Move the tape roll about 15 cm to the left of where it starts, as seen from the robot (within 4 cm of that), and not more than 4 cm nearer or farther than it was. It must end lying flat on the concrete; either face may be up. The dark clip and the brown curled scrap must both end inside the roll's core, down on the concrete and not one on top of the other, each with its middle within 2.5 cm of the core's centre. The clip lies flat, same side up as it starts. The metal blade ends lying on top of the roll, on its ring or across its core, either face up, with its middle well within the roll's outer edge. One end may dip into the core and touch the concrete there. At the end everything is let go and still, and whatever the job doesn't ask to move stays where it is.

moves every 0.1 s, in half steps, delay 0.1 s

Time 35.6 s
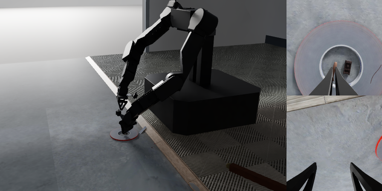C520 R460699731487599497518499402061e477602786 L467716674464589529563500578004e544627652

L498498512
L498498510
L498500506
hold
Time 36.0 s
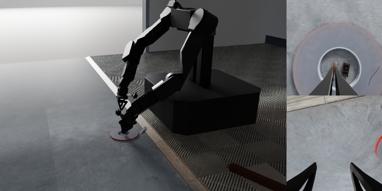C520 R460699731487599497518499402061e477602786 L466716675464588529563500578004e543627653

hold
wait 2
L499504497
L495508496
L495508496
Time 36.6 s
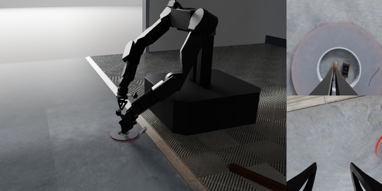C520 R460699731487599497518499402061e477602786 L466717675463588530562500578004e542626653

L496508499
L502506501501502498514
L504504501499502497511
L501500498498500499507
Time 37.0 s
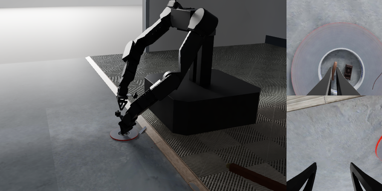C520 R460699731487599497518499402061e477602786 L466718675464588530562499578015e540625653

hold
hold
hold
L507484505500506500500
L514470507500510500500
